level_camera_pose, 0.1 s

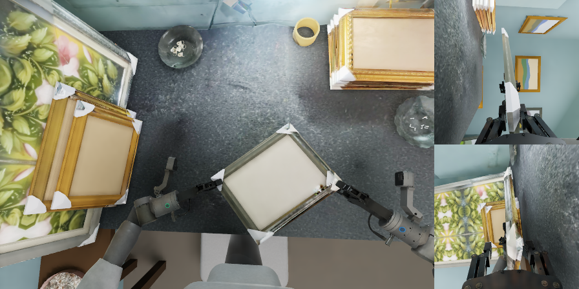R 266 708 -25, -81 11 58, 7 99 -9, 50. L -71 740 -17, 93 -3 36, -7 -99 9, 20. Camera 880, -11 99 13, 99 11 0
R567677244419511558507599491050 L482685246593497536493401509020

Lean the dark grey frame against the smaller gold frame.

R573677239425511566506599489050 L480683246593499538497400507000
